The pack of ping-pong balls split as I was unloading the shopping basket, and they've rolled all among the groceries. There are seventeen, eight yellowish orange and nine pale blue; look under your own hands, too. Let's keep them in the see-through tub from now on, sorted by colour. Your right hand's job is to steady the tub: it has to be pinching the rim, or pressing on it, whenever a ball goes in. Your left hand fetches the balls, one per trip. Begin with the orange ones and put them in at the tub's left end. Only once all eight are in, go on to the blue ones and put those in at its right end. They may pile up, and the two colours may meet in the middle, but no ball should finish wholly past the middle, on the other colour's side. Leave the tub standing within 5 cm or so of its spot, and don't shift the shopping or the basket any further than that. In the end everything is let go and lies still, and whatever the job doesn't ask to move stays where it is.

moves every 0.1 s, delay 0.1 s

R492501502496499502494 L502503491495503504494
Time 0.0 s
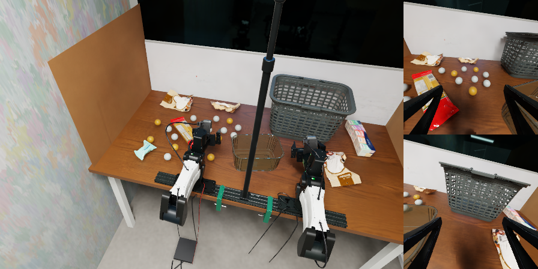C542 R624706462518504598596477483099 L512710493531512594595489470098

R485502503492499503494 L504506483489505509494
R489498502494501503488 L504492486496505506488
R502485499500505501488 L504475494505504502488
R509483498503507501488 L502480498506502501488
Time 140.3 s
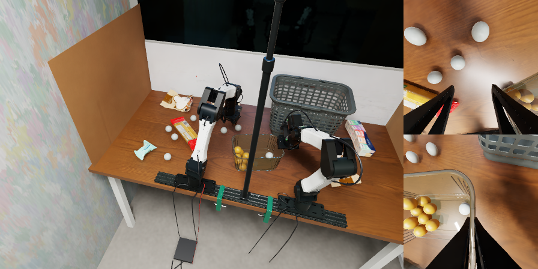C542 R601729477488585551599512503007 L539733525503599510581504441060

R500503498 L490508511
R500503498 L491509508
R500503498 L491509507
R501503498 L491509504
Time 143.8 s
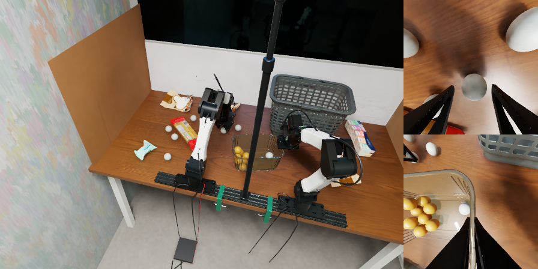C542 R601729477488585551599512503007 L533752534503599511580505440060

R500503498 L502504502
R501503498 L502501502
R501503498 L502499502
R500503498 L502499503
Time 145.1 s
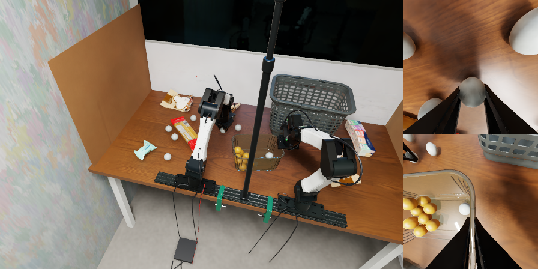C542 R601729477488585551599512503007 L533754535503599511580505440034

R501503498 L501500500500500500494
R500503498 L501500500500500500494
R500503498 L500500500500500500494
R500503498 L500500500500500500504
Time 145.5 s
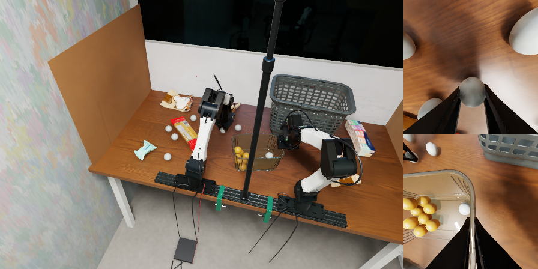C542 R601729477488585551599512503007 L533754535503599511580505440034

R500503498
R501503498
R501503498 L504484496
R500503498 L507467491
R500503498 L514448485
R500503498 L524429486505500497500
R501503498 L533419484509499496500
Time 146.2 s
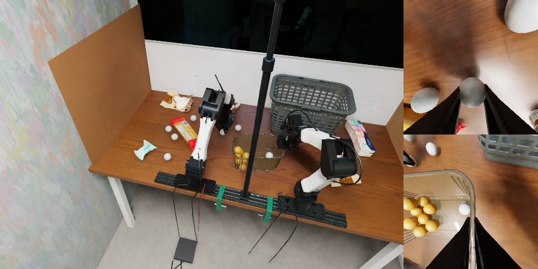C542 R601729477488585551599512503007 L532752529499600503580502440034

R501503498 L535421481511498495500
R500503498 L532438476509497496500
R500503498 L528452474507497497500
R500503498 L518465483506496497500
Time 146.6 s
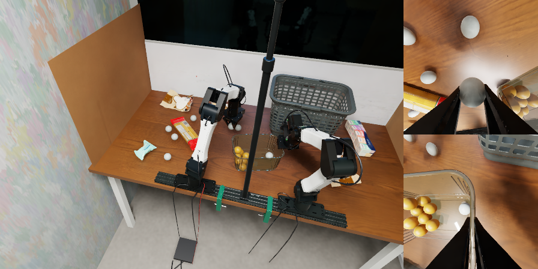C542 R601729477488585551599512503007 L544732519501600506578503437034

R500503498 L517468483506496497500
R501503498 L518468478506497498500
R501503498 L522467471505498496500
R500503498 L524468468504500494500
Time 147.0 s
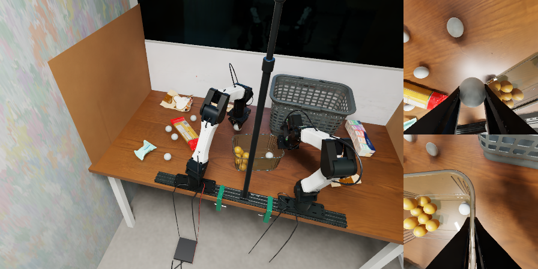C542 R601729477488585551599512503007 L551727512502600507578503438034

R500503498 L521471467503501491500
R500503498 L520475465501502490500
R501503498 L523477464500504487500
R501503498 L525478464500505485500
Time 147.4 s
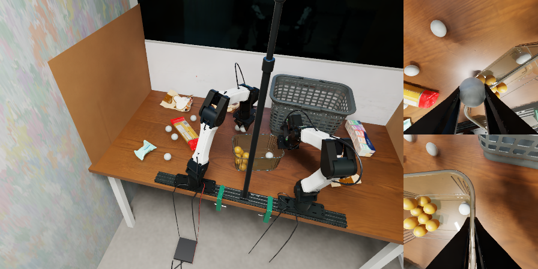C542 R601729477488585551599512503007 L558722502508599508576499435034

R500503498 L525479463499506485500
R500503498 L525480462498506485500
R500503498 L525483461498506485500
R500503498 L525485461498506485500
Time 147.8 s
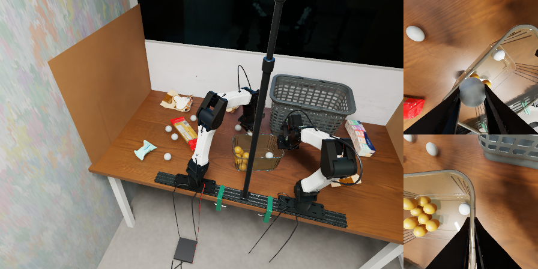C542 R601729477488585551599512503007 L566720492522597506569488429034

R501503498 L524491462497506485500
R501503498 L524496463497506485500
R500503498 L521505467496507485500
R500503498 L518512470496507486500
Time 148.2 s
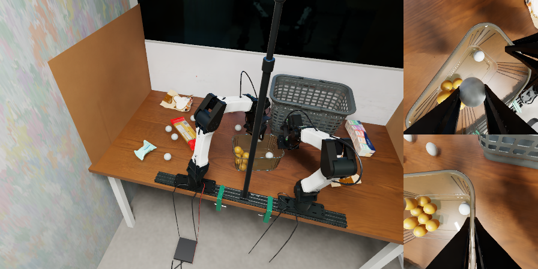C542 R601729477488585551599512503007 L575721481536593502561478424034

R500503498 L513518477496507486500
R501503498 L511521481496507487500
R501503498 L508523485496508487500
R500503498 L508526488496509487500
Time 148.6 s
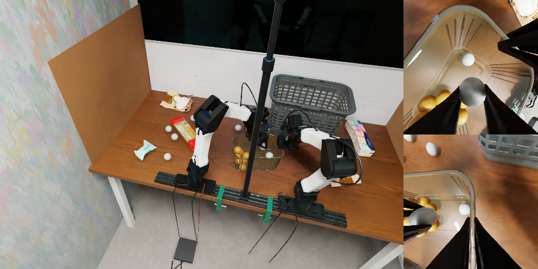C542 R601729477488585551599512503007 L581731476549587497552468421034

R500503498 L506531489496509489500
R500503498 L504534489495509492500
R501503498 L500522492496506495500
R501503498 L502516493497505496500
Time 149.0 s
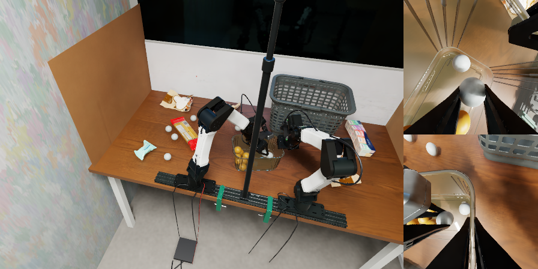C542 R601729477488585551599512503007 L584742474559580490541460418034

R500503498 L505513495499504496500
R500503498 L504512496499503497500
R500503498 L501513494499502499500
R501503498 L503510494
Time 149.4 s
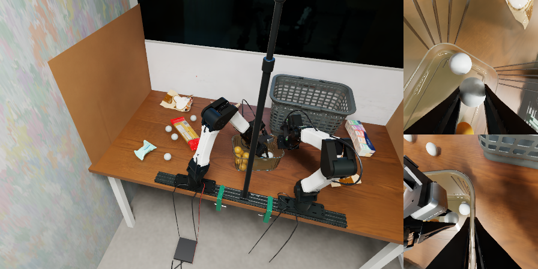C542 R601729477488585551599512503007 L585747473561578488538457418034

R501503498 L503509495
R500503498 L502507495
R500503498 L502506494
R500503498 L503505494
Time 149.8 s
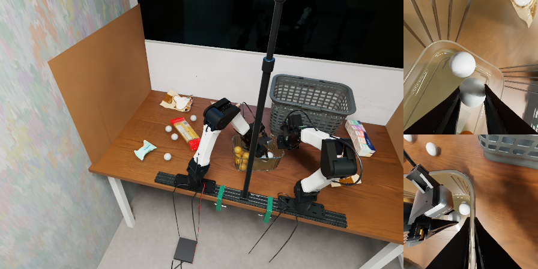C542 R601729477488585551599512503007 L586750473561578488538457418034

R500503498 L503506494
R501503498 L503507494
R501503498 L502504494
R500503498 L500502495
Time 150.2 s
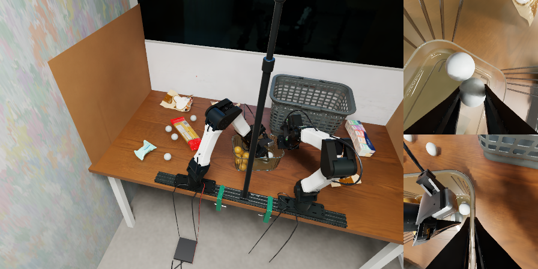C542 R601729477488585551599512503007 L588752473562578487536457417034

R500503498 L499502495
R500503498 L499502496
R500503498 L499502496499500500514
R501503498 L499502496499500500514
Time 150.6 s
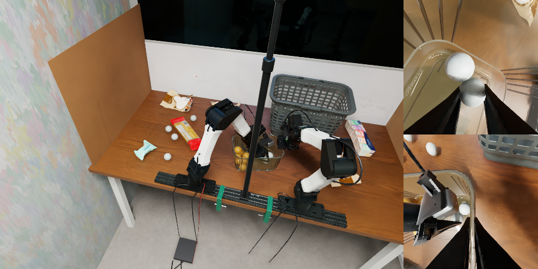C542 R601729477488585551599512503007 L588752473562577487536457417036

R501503498 L499502496499500500509
R500503498 L497503498
R500503498 L497504498
R500503498 L497504498
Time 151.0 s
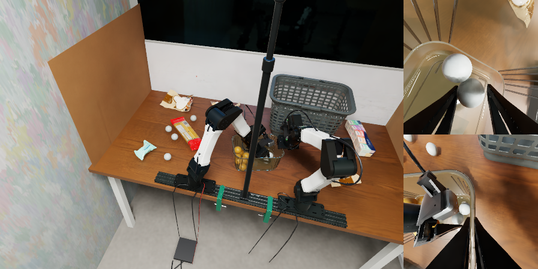C542 R601729477488585551599512503007 L588752472563576487535456417046

R501503498 L497503498
R501503498 L497503498
R500503498 L497503498
R500503498 L497503498
R500503498 L497503498
R501503498 L497503498
R501503498 L497503498
R500503498 L497503498
R500503498 L497503498
R500503498 L489488501
R500503498 L481473503
R501503498 L476452505501499504500
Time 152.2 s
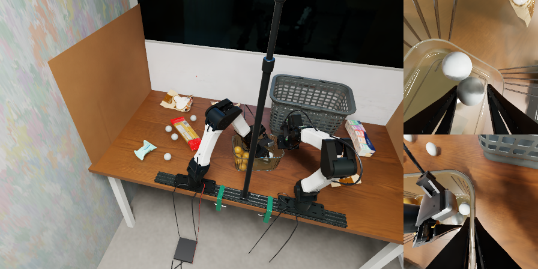C542 R601729477488585551599512503007 L586752471561578485537456418046

R501503498 L480432510505497502500
R500503498 L487420520511495502514
R500503498 L501433524513496497514
R500503498 L497440527514494501507
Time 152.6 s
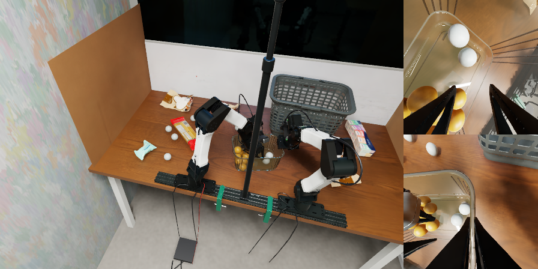C542 R601729477488585551599512503007 L575739468549586484546459422056

R501503498 L485453529511493507500
R501503498 L479453536512491508500
R500503498 L484455540513492505500
R500503498 L481462541513493506500
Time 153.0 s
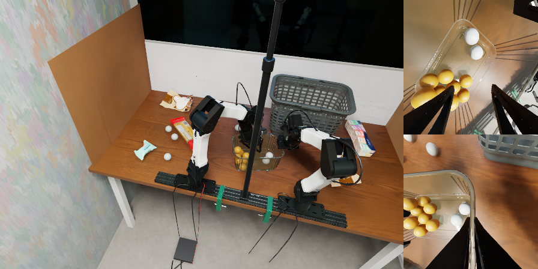C542 R601729477488585551599512503007 L568730473536593490557470424060

R500503498 L478468543513493507500
R501503498 L482473538512495505500
R501503498 L482478538511495506500
R500503498 L479482538510495508500
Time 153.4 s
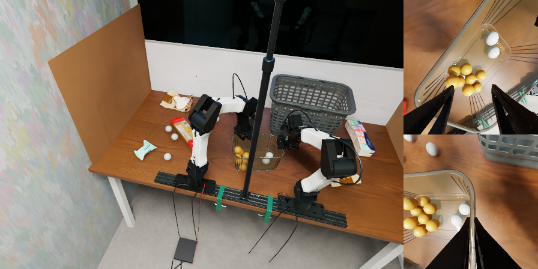C542 R601729477488585551599512503007 L560724481526597499566482427060

R500503498 L476485542509494510500
R500503498 L473487543509494511500
R501503498 L473488544510494511500
R501503498 L472489543510495511500
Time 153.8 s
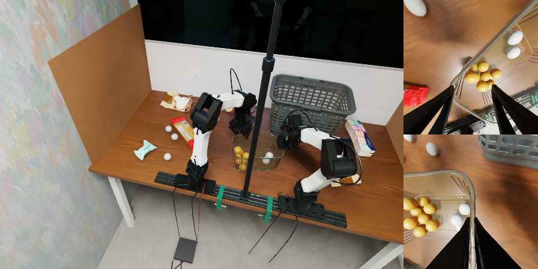C542 R601729477488585551599512503007 L551723490512599503573494432060

R500503498 L472490543509496509500
R500503498 L471490542508497507500
R500503498 L471491541507499503500
R501503498 L471492540506501501500
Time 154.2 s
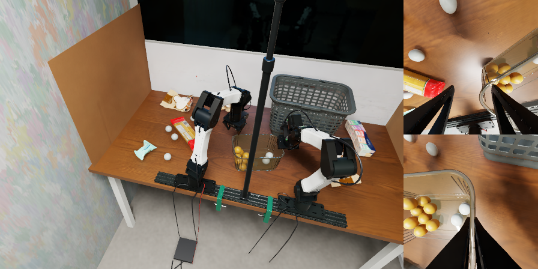C542 R601729477488585551599512503007 L542724501500600508578505437060

R501503498 L472493540505502499500
R500503498 L474494541505503498500
R500503498 L475495540505504498500
R500503498 L475497539505505498500
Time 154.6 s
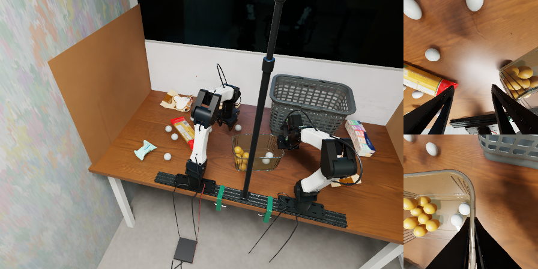C542 R601729477488585551599512503007 L531726510498600508579507439060

R501503498 L476499538505505498500
R501503498 L475501537504504497500
R500503498 L477504536504504497500
R500503498 L479505534505504497500
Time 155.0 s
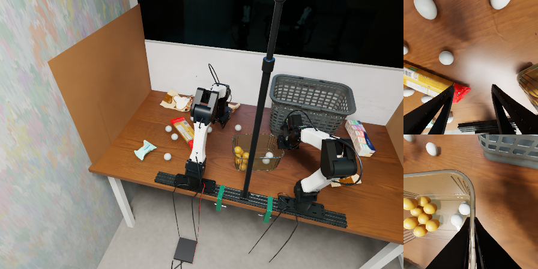C542 R601729477488585551599512503007 L522730519497600508579507439060

R500503498 L488500526505504497500
R501503498 L490499522504504497500
R501503498 L491500522504503497500
R500503498 L491500522504502497500
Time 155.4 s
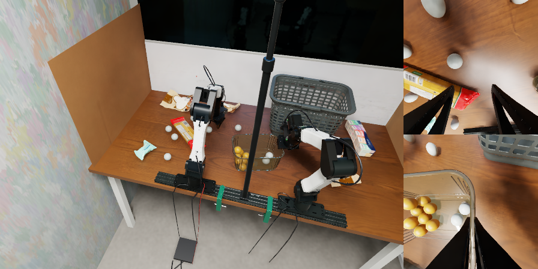C542 R601729477488585551599512503007 L517735524497600508578507437060

R500503498 L492499520504502497500
R500503498 L494497519505502496500
R500503498 L495497519505502496500
R501503498 L496497516504502497500
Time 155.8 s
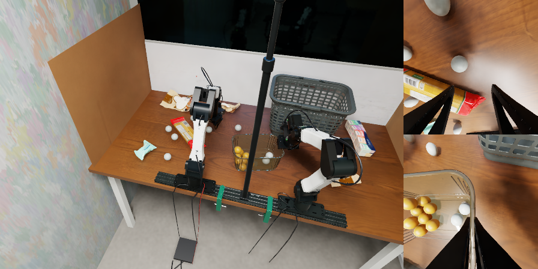C542 R601729477488585551599512503007 L514738527498600509577507437060

R501503498 L496498514503502497500
R500503498 L496498514504501497500
R500503498 L495498514504501497500
R500503498 L495499512503501497500
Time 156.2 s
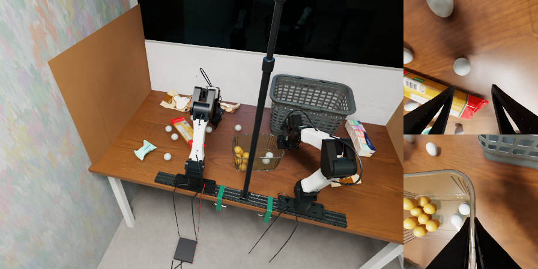C542 R601729477488585551599512503007 L513740528498600509577507437060

R501503498 L496499510502501498500
R501503498 L497498508502501498500
R500503498 L498496508503501498500
R500503498 L498495508503501497500
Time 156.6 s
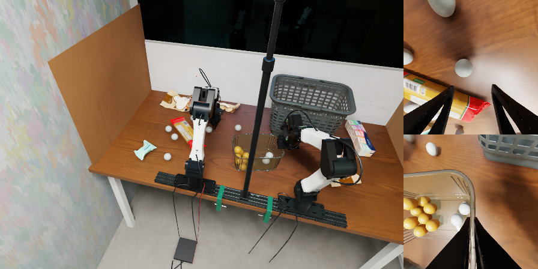C542 R601729477488585551599512503007 L513741530498600510577507437060

R500503498 L498495507502501498500
R501503498 L498494507502501498500
R501503498 L498494507502501498500
R500503498 L500494506502501498500
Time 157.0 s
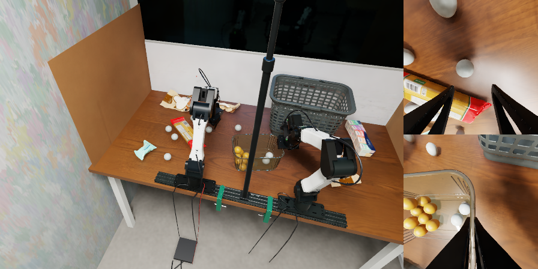C542 R601729477488585551599512503007 L512741530499599510577507437060

R500503498 L501494506
R500503498 L502495506
R501503498 L501496504
R501503498 L500498502
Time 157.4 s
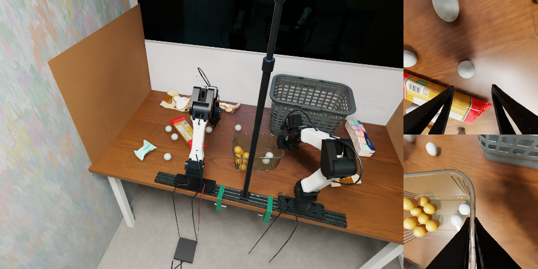C542 R601729477488585551599512503007 L512740531501599511576507436060

R500503498
R500503498
R500503498 L497508506
R501503498 L495517511
R501503498 L495516508
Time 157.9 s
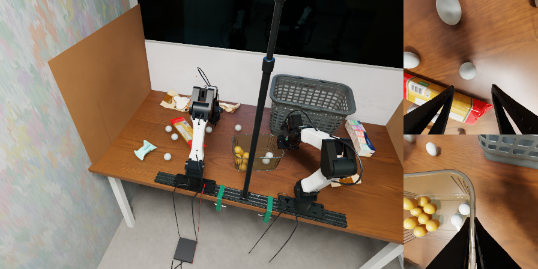C542 R601729477488585551599512503007 L512740533501599513577508436060

R500503498 L496520504
R500503498 L498518504
R500503498 L499516503
R501503498 L499516500
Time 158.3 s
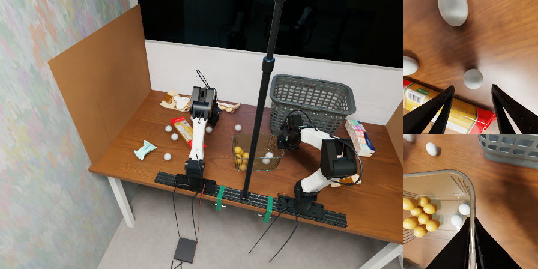C542 R601729477488585551599512503007 L511746536501599513577508436060

R501503498 L499515499
R500503498 L499515499
R500503498 L499513497
R500503498 L499514495
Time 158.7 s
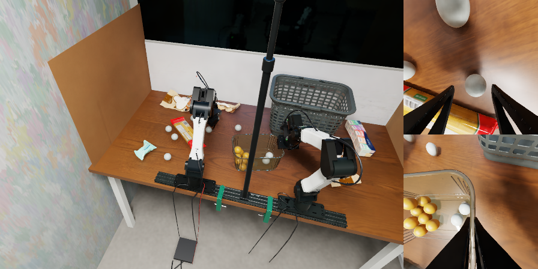C542 R601729477488585551599512503007 L511748537501599514577508436060

R501503498 L499514495
R501503498 L499516495
R500503498 L498516493497500501500
R500503498 L498514491496500501500
